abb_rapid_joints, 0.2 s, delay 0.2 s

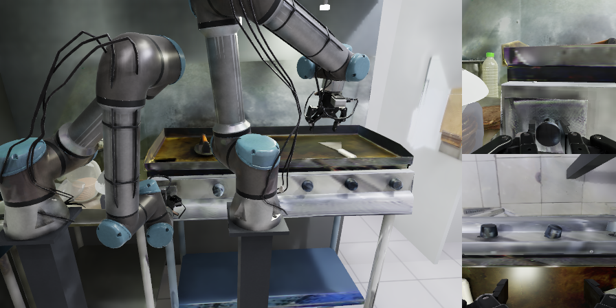R joints 23 -97 124 -122 -78 -66, 340 -618 173, 22 0 -97, 0 100 0, 87. L joints -19 -39 137 -114 -28 14, 292 15 -71, 98 13 -13, 13 -99 0, 31. Camera -678 -193 465, 94 -6 -35, -6 -100 0
T_ROB_R: MoveAbsJ [23.5,-97.1,123.9,-122.2,-78.3,-65.9], vmax, fine, tool0;
T_ROB_R: g_MoveTo 87.1;
T_ROB_L: MoveAbsJ [-18.9,-38.6,137.4,-114.3,-27.6,13.9], vmax, fine, tool0;
T_ROB_L: g_MoveTo 30.6;

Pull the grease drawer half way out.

T_ROB_R: g_MoveTo 87.6;
T_ROB_L: MoveAbsJ [-25.3,-39.1,137.1,-110.8,-34.0,10.8], vmax, fine, tool0;
T_ROB_L: g_MoveTo 29.0;
